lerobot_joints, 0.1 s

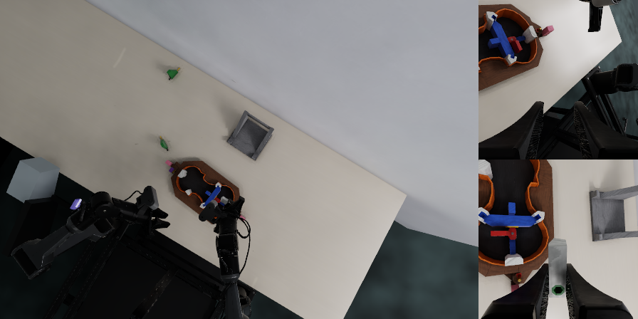R joints 35 89 -70 -4 49 -48, 317 -82 197, 42 24 -88, 91 -14 39, 15. L joints -22 63 -51 -45 66 16, 163 83 263, 9 -71 -70, -45 -65 61, 33. Camera 399 -84 1314, 7 5 -100, 50 -86 -1
{"right_j1.pos": 35.5, "right_j2.pos": 88.9, "right_j3.pos": -70.1, "right_j4.pos": -3.9, "right_j5.pos": 48.5, "right_j6.pos": -48.4, "right_grip.pos": 15, "left_j1.pos": -21.9, "left_j2.pos": 63.1, "left_j3.pos": -51.5, "left_j4.pos": -45.0, "left_j5.pos": 66.0, "left_j6.pos": 15.7, "left_grip.pos": 33}

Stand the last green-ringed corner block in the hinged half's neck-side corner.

{"right_j1.pos": 35.6, "right_j2.pos": 89.6, "right_j3.pos": -70.4, "right_j4.pos": -5.0, "right_j5.pos": 48.2, "right_j6.pos": -47.3, "right_grip.pos": 0, "left_j1.pos": -20.3, "left_j2.pos": 65.5, "left_j3.pos": -49.2, "left_j4.pos": -43.6, "left_j5.pos": 65.0, "left_j6.pos": 6.9, "left_grip.pos": 32}
